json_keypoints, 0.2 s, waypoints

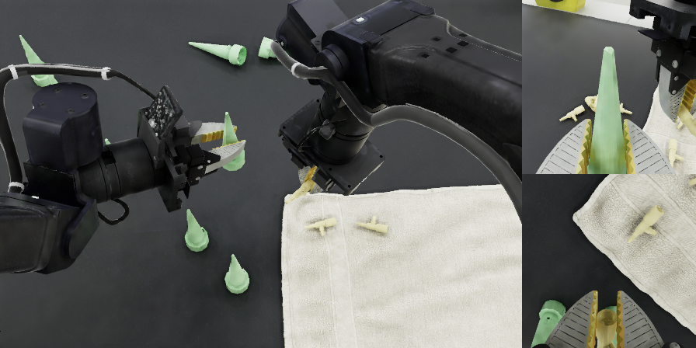R 301 -62 115, -1 19 -98, -72 -68 -13, 9. L 332 33 167, 39 -88 -26, -91 -41 1, 17. Camera -15 1 716, 48 0 -88, -4 -100 -2
{"right": {"points": [302.2, -85.0, 233.0, 311.3, -52.1, 117.1, 290.6, -71.7, 113.5]}, "left": {"points": [284.2, 138.7, 197.5, 314.9, 25.4, 166.8, 348.1, 40.4, 166.3]}}

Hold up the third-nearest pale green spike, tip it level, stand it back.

{"right": {"points": [272.5, -96.6, 216.3, 277.7, -74.4, 98.1, 262.1, -86.8, 96.8]}, "left": {"points": [284.1, 138.8, 197.3, 322.3, 28.8, 166.6, 340.5, 37.0, 166.4]}}
